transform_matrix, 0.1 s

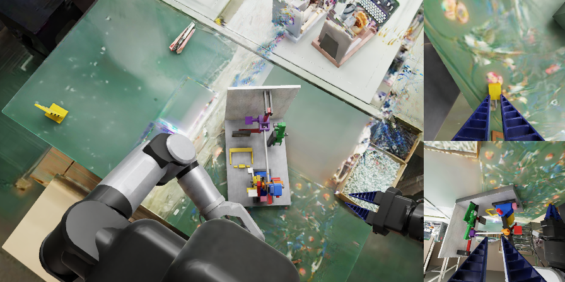R 404 -238 208, 1 70 -72, -99 -12 -12, 23. L 137 -47 15, -1 0 -100, 96 -28 -1, 17. Camera 118 25 1130, 24 15 -96, 53 -85 0
right matrix: 0.169 -0.986 0.007 0.404 -0.709 -0.117 0.695 -0.238 -0.684 -0.123 -0.719 0.208; gripper: 0.023
left matrix: 0.282 0.959 -0.007 0.137 0.959 -0.282 -0.001 -0.047 -0.003 -0.006 -1.000 0.015; gripper: 0.017

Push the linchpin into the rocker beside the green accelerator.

right matrix: 0.171 -0.985 0.008 0.404 -0.710 -0.118 0.695 -0.238 -0.683 -0.124 -0.719 0.208; gripper: 0.024
left matrix: 0.282 0.959 0.000 0.138 0.959 -0.282 0.004 -0.046 0.003 -0.001 -1.000 0.015; gripper: 0.000
